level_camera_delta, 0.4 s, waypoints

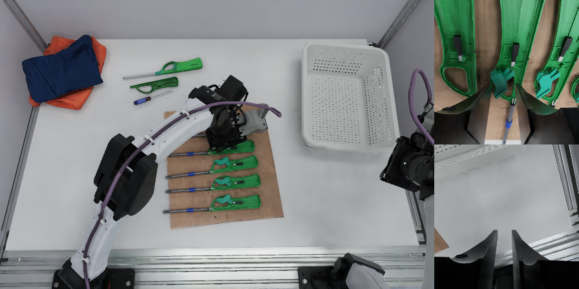R 407 685 221, 19 87 45, 92 0 -39, 20. L 13 844 363, 29 96 3, 18 -3 -98, 26. Camera 870, 1 92 39, 100 -1 0

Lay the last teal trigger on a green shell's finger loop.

R500500500500500500499 L501471500501500500499
